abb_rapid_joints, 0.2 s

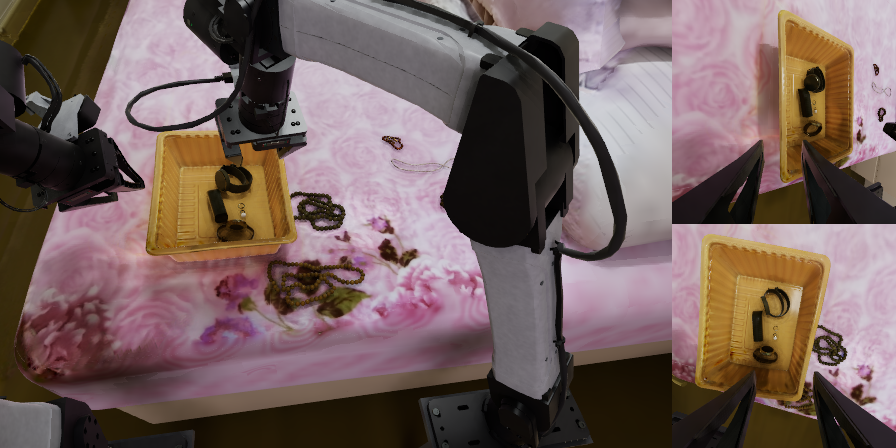R joints 41 120 115 -69 4 27, 360 46 166, 26 13 -96, 24 -97 -7, 60. L joints 9 84 62 -47 23 -4, 330 233 143, 39 -34 -85, 7 -92 40, 42. Camera -69 21 561, 59 -14 -79, -14 -99 7
T_ROB_R: MoveAbsJ [41.0,119.6,115.3,-69.5,4.1,27.0], vmax, fine, tool0;
T_ROB_R: g_MoveTo 59.8;
T_ROB_L: MoveAbsJ [8.6,83.7,62.1,-47.2,23.3,-4.4], vmax, fine, tool0;
T_ROB_L: g_MoveTo 41.7;

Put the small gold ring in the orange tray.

T_ROB_R: MoveAbsJ [41.0,119.3,115.2,-68.8,4.5,26.7], vmax, fine, tool0;
T_ROB_L: MoveAbsJ [8.6,83.1,62.1,-46.9,23.4,-4.3], vmax, fine, tool0;
T_ROB_L: g_MoveTo 41.8;
